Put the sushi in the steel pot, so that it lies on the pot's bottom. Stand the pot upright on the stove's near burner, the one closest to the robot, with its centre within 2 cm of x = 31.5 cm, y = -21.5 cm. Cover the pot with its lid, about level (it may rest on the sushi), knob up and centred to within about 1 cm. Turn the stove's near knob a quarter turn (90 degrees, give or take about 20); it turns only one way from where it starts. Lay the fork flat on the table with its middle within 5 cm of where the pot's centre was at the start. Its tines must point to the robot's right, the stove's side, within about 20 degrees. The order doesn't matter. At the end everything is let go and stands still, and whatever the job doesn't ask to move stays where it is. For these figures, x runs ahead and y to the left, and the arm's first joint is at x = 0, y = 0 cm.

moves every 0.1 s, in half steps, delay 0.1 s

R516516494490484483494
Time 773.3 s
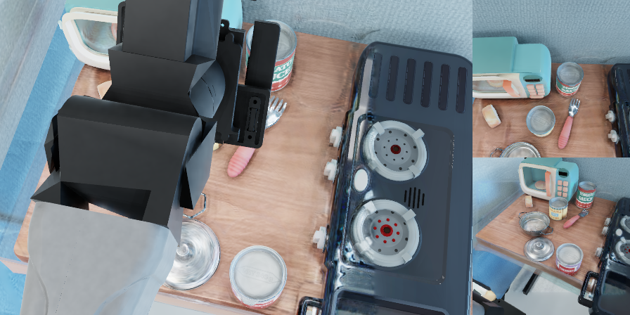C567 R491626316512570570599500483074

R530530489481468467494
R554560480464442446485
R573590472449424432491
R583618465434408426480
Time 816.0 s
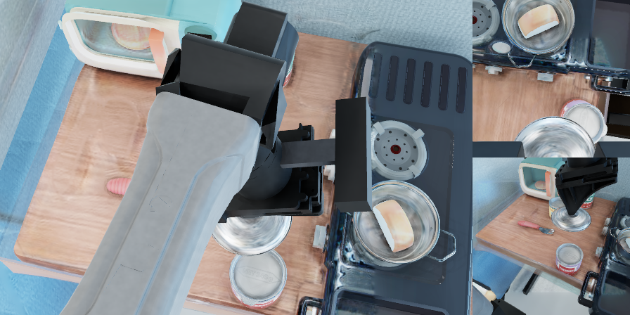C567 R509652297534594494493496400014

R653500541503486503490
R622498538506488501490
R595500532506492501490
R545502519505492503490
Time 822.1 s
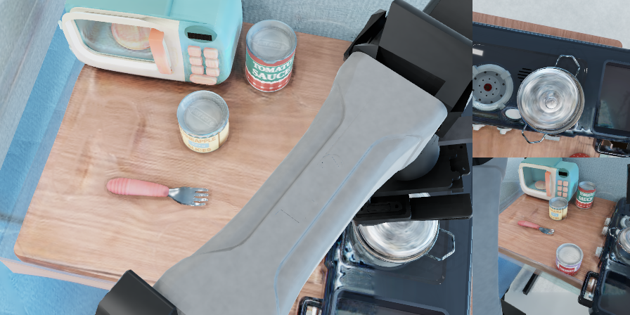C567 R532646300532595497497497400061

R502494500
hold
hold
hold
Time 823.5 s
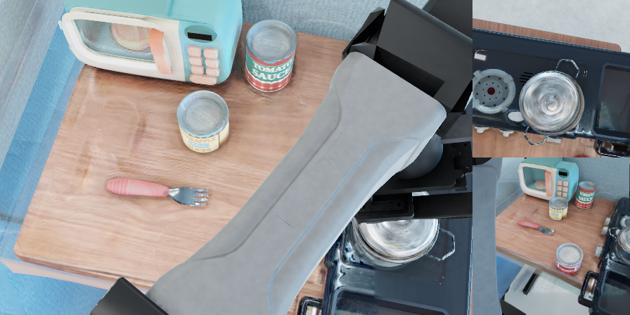C567 R533645300533594497497498400061

done
